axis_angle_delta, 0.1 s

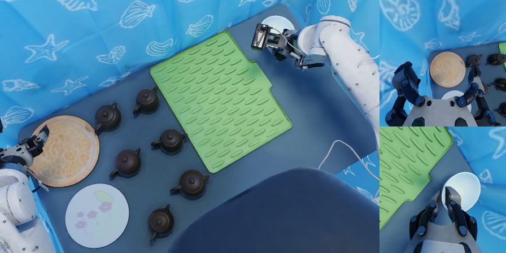R 516 -447 85, 52 14 -84, 67 -67 31, 8. L 560 293 223, 76 -12 -64, -15 -99 0, 120. Camera 193 21 1029, 23 -13 -97, -49 -87 0

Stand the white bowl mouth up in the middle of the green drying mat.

right position: -0.5 1.5 0.1; rotation: -0.15 -0.16 -0.98 0.3; gripper: 0.0
left position: 0.0 0.0 0.0; rotation: 0.57 -0.26 0.78 0.1
